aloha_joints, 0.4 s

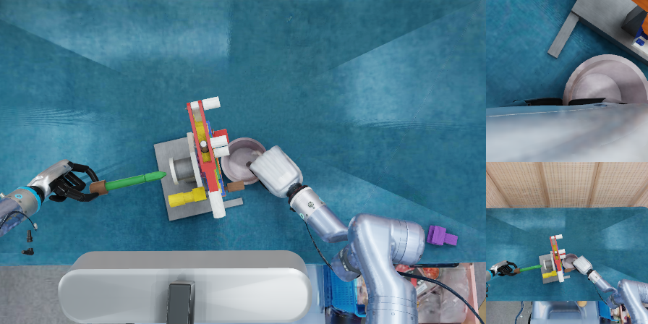R joints 73 -100 -28 -80 -48 75 -7, 383 -68 42, -13 42 -90, 73 65 20, 5, tips -12 97 105, -31 101 136, -35 76 91, -47 74 74, -61 70 60. L joints -25 -56 -34 -93 -102 14 -233, 341 286 125, -7 -91 -42, 78 21 -59, 30, tips 9 94 119, 30 115 146, 31 83 91, 43 84 73, 56 79 58. Camera 235 -33 1152, 16 0 -99, 1 -100 0
[-0.442, -0.985, -0.597, -1.629, -1.781, 0.246, -4.075, 0.29, 0.009, 0.094, 0.119, 0.030, 0.115, 0.146, 0.031, 0.083, 0.091, 0.043, 0.084, 0.073, 0.056, 0.079, 0.058, 1.275, -1.748, -0.494, -1.396, -0.841, 1.301, -0.124, 0.05, -0.012, 0.097, 0.105, -0.031, 0.101, 0.136, -0.035, 0.076, 0.091, -0.047, 0.074, 0.074, -0.061, 0.070, 0.060]

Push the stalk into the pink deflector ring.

[-0.442, -0.985, -0.597, -1.629, -1.781, 0.246, -4.075, 0.00, 0.009, 0.094, 0.119, 0.030, 0.115, 0.146, 0.031, 0.083, 0.091, 0.043, 0.084, 0.073, 0.056, 0.079, 0.058, 1.289, -1.768, -0.473, -1.398, -0.821, 1.294, -0.145, 0.00, -0.012, 0.097, 0.105, -0.031, 0.101, 0.136, -0.035, 0.076, 0.091, -0.047, 0.074, 0.074, -0.061, 0.070, 0.060]
